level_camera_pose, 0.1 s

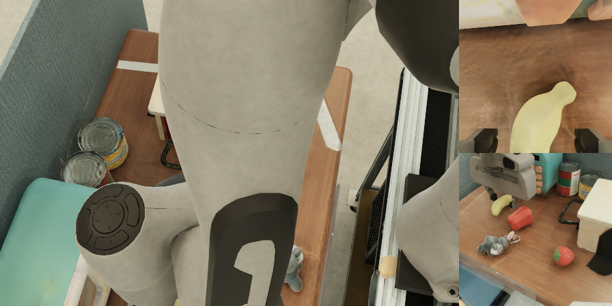R -77 773 168, 11 99 -4, 29 0 96, 62. Camera 796, 0 89 45, 100 0 0
R481693292511599496529500596062

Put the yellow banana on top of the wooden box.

R480694292511599496529500596064
